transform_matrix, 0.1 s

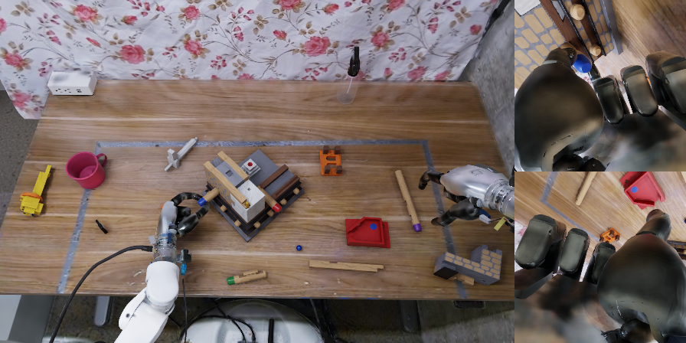R 468 -382 271, -3 26 -97, -99 -11 0, 70, tips -6 -132 242, -7 -217 242, 9 -150 145, 31 -152 139, 49 -153 126. L 552 140 83, 60 -76 -25, 63 64 -43, 17, tips -30 158 223, -30 186 222, -17 159 128, 3 163 122, 21 171 111. Camera 109 -12 1041, 49 1 -87, 2 -100 0
right matrix: 0.105 -0.994 -0.026 0.468 -0.960 -0.108 0.259 -0.382 -0.260 -0.003 -0.966 0.271; gripper: 0.070; thumb: -0.006 -0.132 0.242; index: -0.007 -0.217 0.242; middle: 0.009 -0.150 0.145; ring: 0.031 -0.152 0.139; little: 0.049 -0.153 0.126
left matrix: -0.490 0.633 0.600 0.552 -0.099 0.643 -0.760 0.140 -0.866 -0.431 -0.252 0.083; gripper: 0.017; thumb: -0.030 0.158 0.223; index: -0.030 0.186 0.222; middle: -0.017 0.159 0.128; ring: 0.003 0.163 0.122; little: 0.021 0.171 0.111

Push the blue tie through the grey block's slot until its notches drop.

right matrix: 0.104 -0.994 -0.025 0.468 -0.960 -0.107 0.259 -0.382 -0.260 -0.003 -0.966 0.271; gripper: 0.071; index: -0.006 -0.216 0.242
left matrix: -0.483 0.632 0.607 0.554 -0.096 0.650 -0.753 0.139 -0.871 -0.422 -0.254 0.083; gripper: 0.000
